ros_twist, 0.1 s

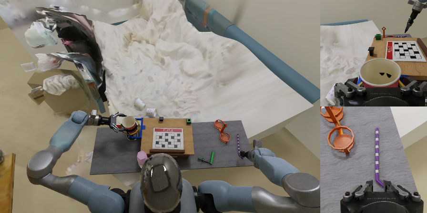R 274 -541 132, 37 -9 -93, -22 -98 1, 22. L 489 199 256, 7 -91 -41, -100 -5 -4, 97. Camera -92 0 1296, 56 -2 -83, -5 -100 -2

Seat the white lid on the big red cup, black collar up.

right_twist: {linear: {x: 0.000, y: 0.000, z: 0.000}, angular: {x: 0.00, y: 0.00, z: 0.00}}
right_gripper: {position: 0.022}
left_twist: {linear: {x: 0.000, y: 0.000, z: 0.000}, angular: {x: 0.00, y: 0.00, z: 0.00}}
left_gripper: {position: 0.101}
